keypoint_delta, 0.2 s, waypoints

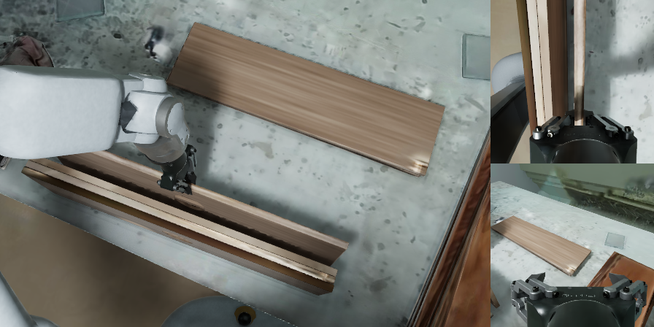R 479 812 89, -20 58 79, 97 1 23, 102. L -108 966 235, 14 98 -16, 36 10 93, 15. Camera 1151, 0 96 29, 100 0 0

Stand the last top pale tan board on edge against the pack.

L495504492495498485505501512
